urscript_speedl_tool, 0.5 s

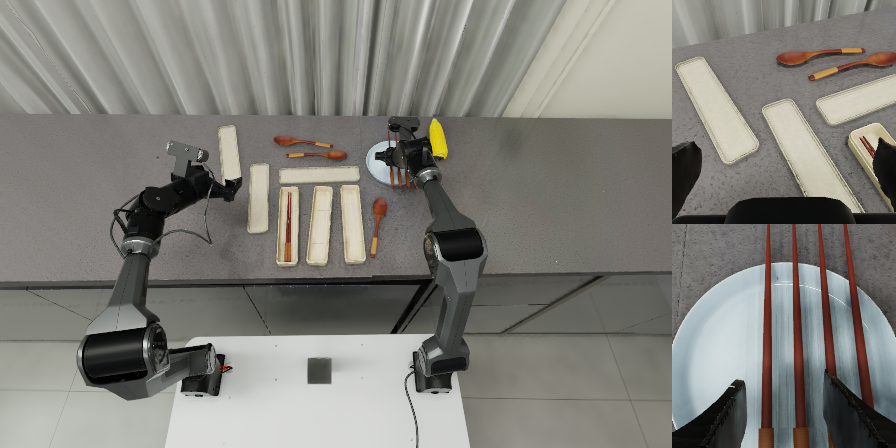R 190 760 665, 1 80 60, 100 1 -2, 37. L -262 657 516, 30 54 78, 94 -1 -35, 97. Camera 826, 2 86 51, 100 -2 0

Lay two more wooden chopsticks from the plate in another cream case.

speedl(in_tool([-0.030, -0.001, 0.039, 0.00, -0.01, 0.00]), a=5) # right
rq_move(158) # right
speedl(in_tool([0.000, 0.000, 0.000, 0.00, 0.00, 0.00]), a=5) # left
rq_move(0) # left
